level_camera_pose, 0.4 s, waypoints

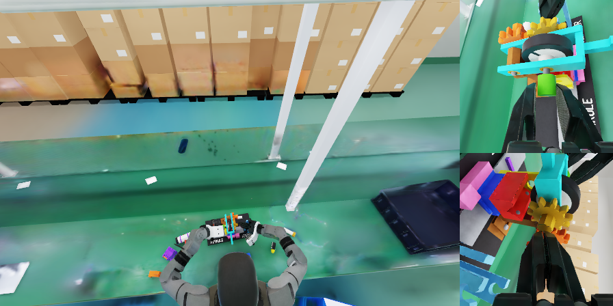R 43 1015 383, -87 34 35, -32 -94 11, 0. L -52 1008 365, 63 63 45, 16 47 -87, 18. Camera 1129, -1 75 66, 100 1 0
R511754346413534535468406511000 L487752341563563545516547413018

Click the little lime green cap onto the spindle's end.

R511754346412533535469406510000 L488752341565562545516547413000
